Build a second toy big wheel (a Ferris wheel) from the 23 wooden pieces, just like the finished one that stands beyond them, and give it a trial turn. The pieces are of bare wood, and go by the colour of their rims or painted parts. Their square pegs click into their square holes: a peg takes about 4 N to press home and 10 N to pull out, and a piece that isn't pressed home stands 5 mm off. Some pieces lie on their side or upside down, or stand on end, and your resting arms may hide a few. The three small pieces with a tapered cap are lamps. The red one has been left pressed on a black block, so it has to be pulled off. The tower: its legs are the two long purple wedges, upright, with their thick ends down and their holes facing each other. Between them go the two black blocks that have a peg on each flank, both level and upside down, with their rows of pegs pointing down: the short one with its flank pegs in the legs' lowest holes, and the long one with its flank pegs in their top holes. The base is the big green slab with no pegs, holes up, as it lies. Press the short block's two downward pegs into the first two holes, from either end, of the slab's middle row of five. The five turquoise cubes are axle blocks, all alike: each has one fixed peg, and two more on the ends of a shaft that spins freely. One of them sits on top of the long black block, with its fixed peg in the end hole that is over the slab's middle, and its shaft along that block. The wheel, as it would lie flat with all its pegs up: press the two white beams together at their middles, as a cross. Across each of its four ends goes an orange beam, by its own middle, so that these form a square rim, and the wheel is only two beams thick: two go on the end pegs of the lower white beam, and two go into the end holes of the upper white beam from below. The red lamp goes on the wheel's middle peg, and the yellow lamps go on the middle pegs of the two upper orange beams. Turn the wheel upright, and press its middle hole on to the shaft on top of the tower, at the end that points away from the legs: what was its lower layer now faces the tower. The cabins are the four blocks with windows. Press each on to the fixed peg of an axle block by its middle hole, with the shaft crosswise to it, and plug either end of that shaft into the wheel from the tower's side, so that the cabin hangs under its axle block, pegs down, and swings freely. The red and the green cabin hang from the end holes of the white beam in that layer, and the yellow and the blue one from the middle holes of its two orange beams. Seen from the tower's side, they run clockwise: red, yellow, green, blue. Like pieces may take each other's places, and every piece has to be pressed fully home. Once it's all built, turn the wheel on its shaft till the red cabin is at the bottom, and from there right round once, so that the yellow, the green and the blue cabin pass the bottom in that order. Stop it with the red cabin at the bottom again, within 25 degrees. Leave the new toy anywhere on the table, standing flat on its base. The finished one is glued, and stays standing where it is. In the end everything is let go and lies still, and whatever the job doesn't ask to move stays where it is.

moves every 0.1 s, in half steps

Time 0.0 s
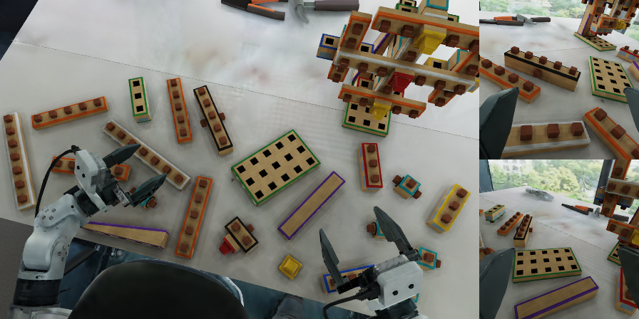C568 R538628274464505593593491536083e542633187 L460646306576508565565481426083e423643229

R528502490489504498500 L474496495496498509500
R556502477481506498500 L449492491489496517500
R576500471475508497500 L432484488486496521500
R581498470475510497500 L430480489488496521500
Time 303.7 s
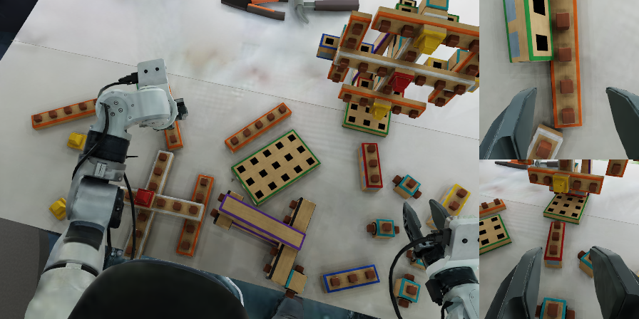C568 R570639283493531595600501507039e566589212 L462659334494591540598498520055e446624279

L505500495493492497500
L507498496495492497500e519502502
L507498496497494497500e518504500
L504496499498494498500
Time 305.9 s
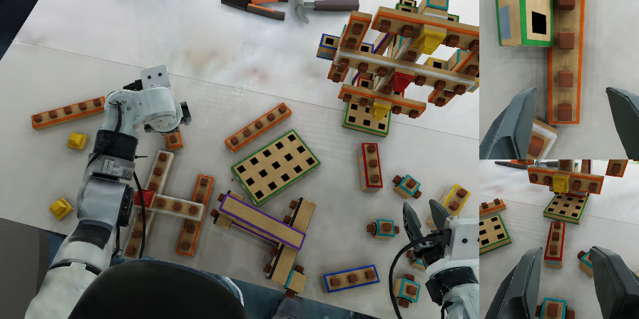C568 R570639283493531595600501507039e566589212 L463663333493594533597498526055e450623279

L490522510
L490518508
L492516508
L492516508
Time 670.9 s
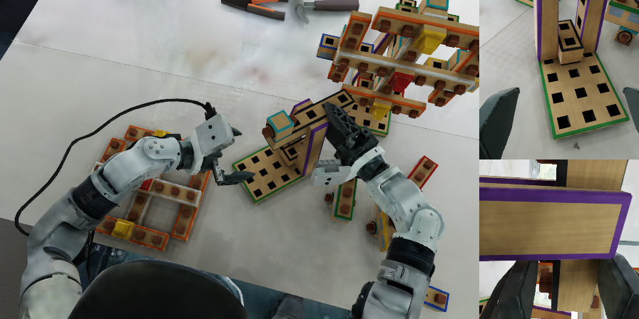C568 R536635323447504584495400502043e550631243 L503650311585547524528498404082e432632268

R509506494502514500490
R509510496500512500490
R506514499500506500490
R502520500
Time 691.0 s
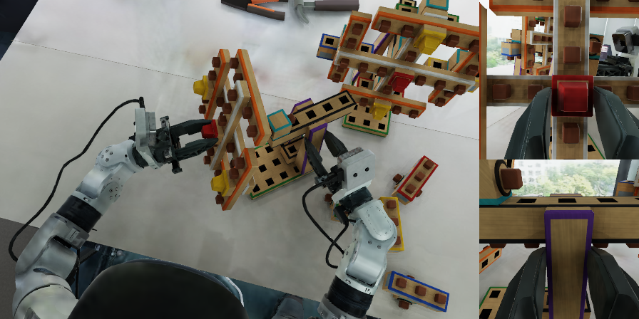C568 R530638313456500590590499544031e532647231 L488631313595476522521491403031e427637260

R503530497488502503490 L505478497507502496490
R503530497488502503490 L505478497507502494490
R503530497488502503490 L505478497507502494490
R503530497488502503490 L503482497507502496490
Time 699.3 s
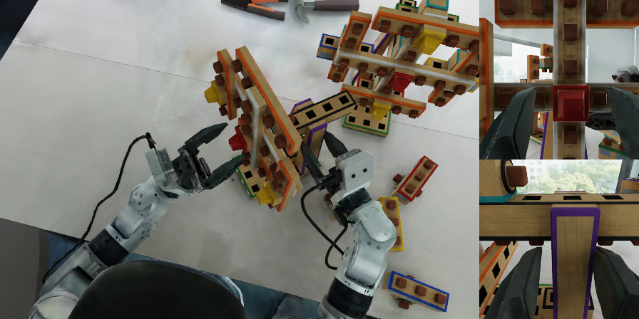C568 R529638312455501589589499545040e532647230 L496620303578449537543501410055e433646250

R513484485 L491492496
R513482483 L496498501
R511486485
R511488485
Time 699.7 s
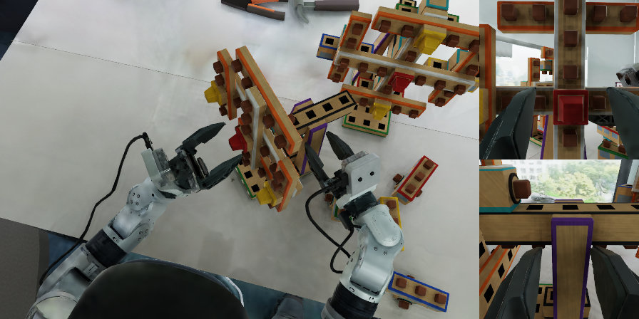C568 R531635310455501589589499545040e533647229 L496619303578449537543500410055e432646250

R512488487
R512488487
R510490488
R508494492
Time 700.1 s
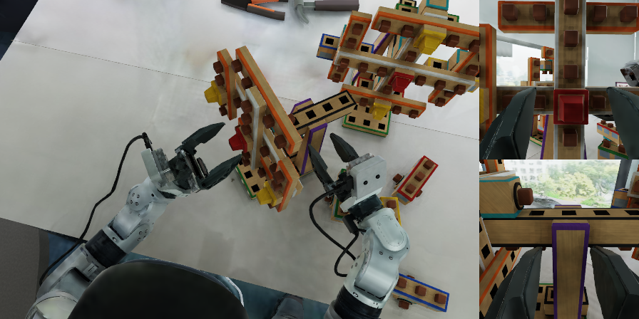C568 R532633308455501589589499545040e534647229 L495620303578449537543500410055e432646250

R507498494
R507500496
R505500497
R506500499
R506500499
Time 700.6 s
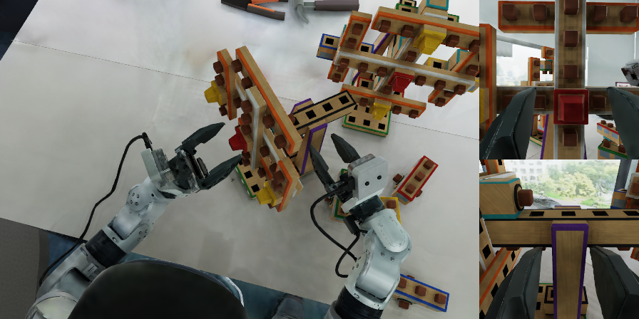C568 R532633308455501589589500545040e534647228 L495620303578449537543500410055e432646250

R504500499
hold
hold
hold
R527504484494506499500 L505488474497500505500
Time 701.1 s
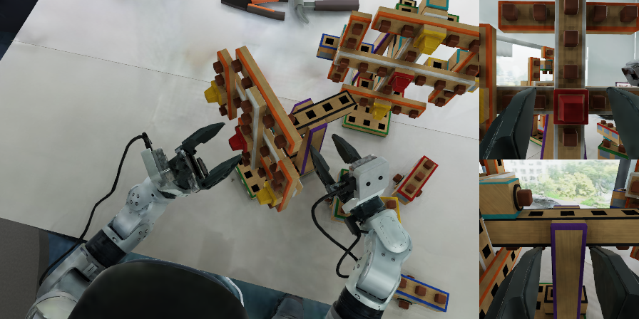C568 R533633307456501590590500544040e534647228 L495619302578449538543499410055e431645249

R552508468489514498500 L510478451496500509500
R567508459487520497500 L515470431496502511500
R568506456485520497500 L521488428496502511500
R570506456485520497500 L519512428496502511500
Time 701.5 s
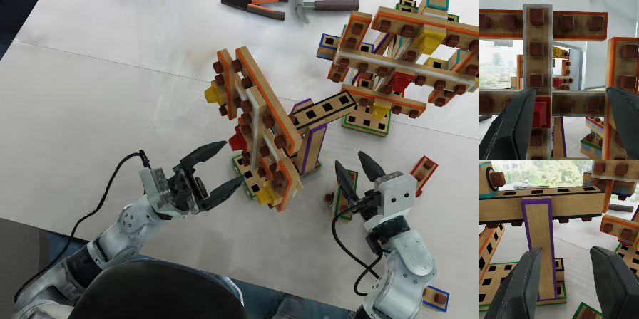C568 R544635300466510594594501534040e538647223 L497617292581456540543499410055e425644244

R570508456485520497500 L517526431497500513500
R572510455485522497500 L516538435497500513500
R572510457485522497500 L516546441498502511500
R569508458485520497500 L515548448498502509500
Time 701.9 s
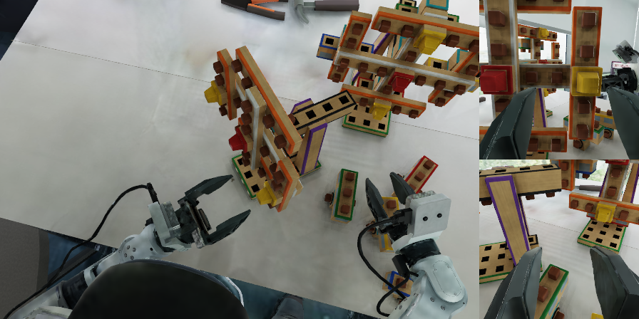C568 R556637292478520596598502522040e542646218 L499624282584464541544499410055e423644236

R549506471489514498500 L510532463
R541506474491512498500 L507516478
R536506478494512499500 L504504491
R538506477492512500500 L503502493
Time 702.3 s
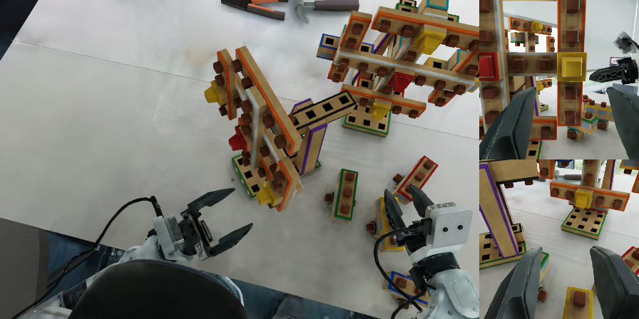C568 R562637289484524596599501516040e544644216 L500627279585465541543500410055e423644234

R535506480494510499500 L503502495
R531506483493508497500 L503502495
R525508484494508499500 L503502495
R524506487496508499500 L503502495
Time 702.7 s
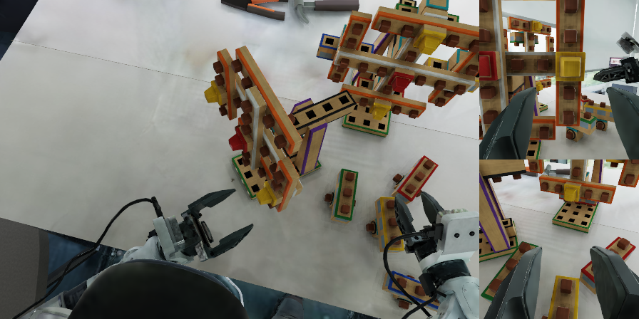C568 R567638286489528595599501511040e545643214 L500627278584465540543500410055e424644234

R524508487496508499500
R524506487496508499500
R524506487494508499500
R518504490496506499500
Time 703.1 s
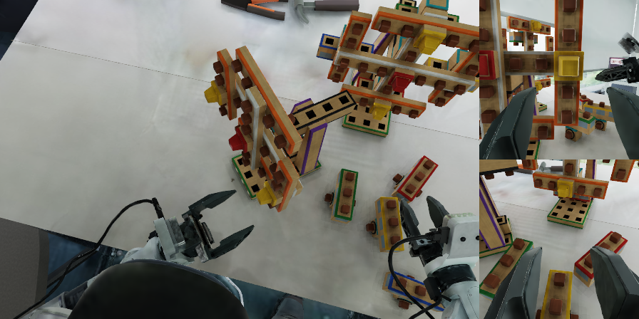C568 R569638284491529595600501509040e546643214 L500627278585465540543500410055e424644233

R515506493
R511506495
R511504495
R509504496
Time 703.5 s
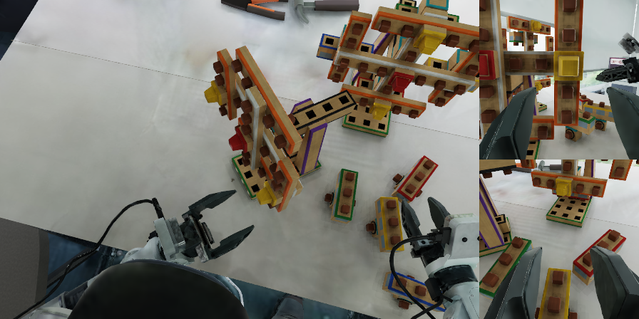C568 R569638284491529595600502508040e546643213 L500627278584465540543500410055e424644233

R509504496
R507502496
R505502497
hold
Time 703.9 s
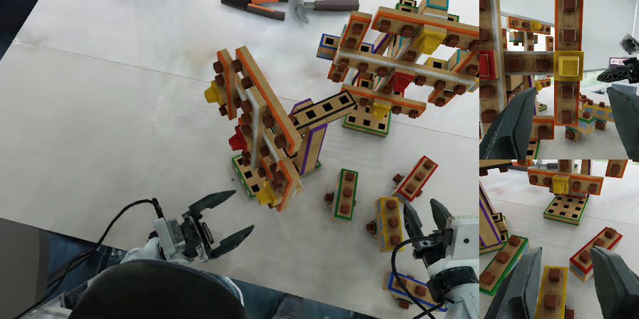C568 R570639284493530595600501507040e546643213 L500627278584465540543500410055e424644233

hold
hold
hold
L516492509
L530488514
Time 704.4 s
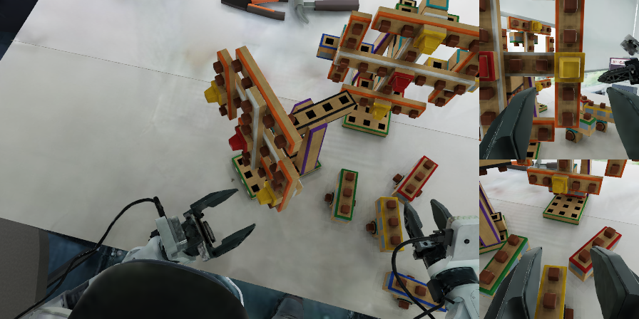C568 R570639284493530595600501507040e546643213 L502627279584465541543500410055e425645234

L536486515
L529490512498500500500
L525492509
L520494508
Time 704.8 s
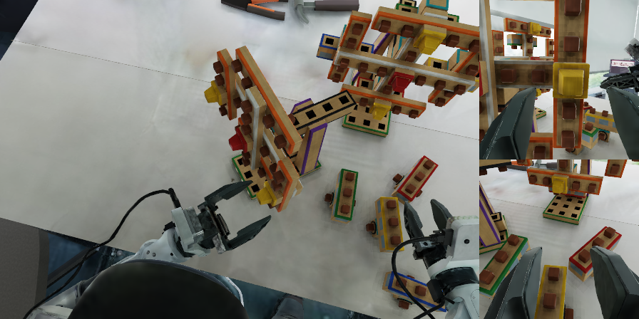C568 R570639284493530595600501507040e546643213 L507624281584465541543499410055e429647238

L518494506
L516494507
L516494509
L516494509
